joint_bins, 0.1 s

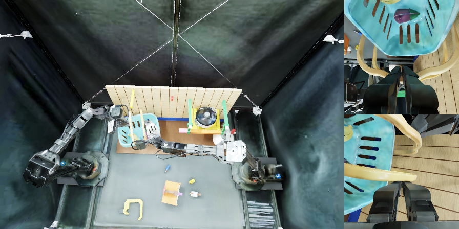R joints -8 31 -18 -71 45 -4, 225 142 218, 74 55 -39, 31 23 92, 0. L joints 70 -26 39 -50 64 83, 206 240 225, 3 -75 -66, 100 5 -1, 0. Camera -216 12 1228, 44 -1 -90, 2 -100 2

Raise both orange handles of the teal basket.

128 129 125 129 128 127 0 127 129 128 128 127 127 0
